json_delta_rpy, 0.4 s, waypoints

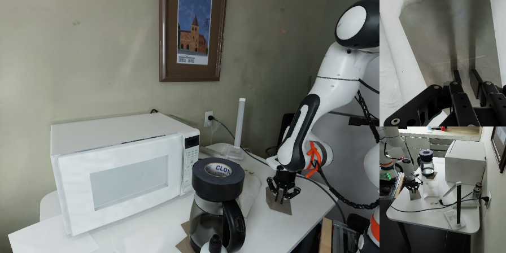R 279 -250 15, 2 -2 -100, -100 3 -2, 20. Camera 191 545 551, 58 -76 -30, -79 -61 4

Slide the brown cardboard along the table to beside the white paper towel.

{"arm": {"position": {"x": -14.4, "y": 34.4, "z": -11.2}, "rotation": {"roll": 1.4, "pitch": 1.4, "yaw": -0.1}, "grip": 0.22}}
